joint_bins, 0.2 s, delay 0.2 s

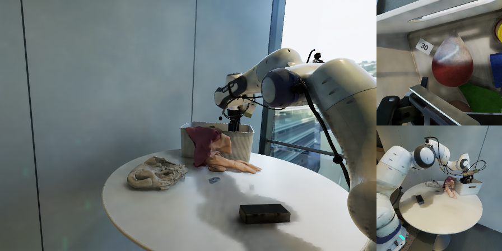R joints -20 38 -16 -67 -3 123 -51, 677 -456 118, 14 -32 -94, -32 88 -35, 88. Camera 32 486 331, 73 -66 -15, -67 -74 4

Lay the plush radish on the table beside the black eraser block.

128 131 128 130 129 129 129 255
